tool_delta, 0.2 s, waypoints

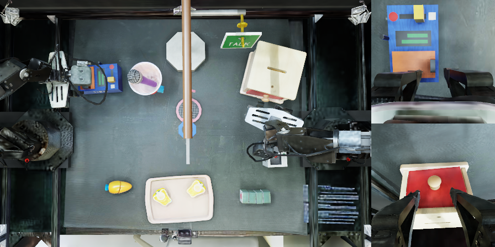R 250 764 82, 11 90 42, -96 0 26, 41. L -325 767 145, 25 97 1, 5 0 -100, 29. Camera 861, 0 100 4, 100 0 0

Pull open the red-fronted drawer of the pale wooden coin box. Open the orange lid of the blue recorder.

R498500512500500499499 L500500500500500500499
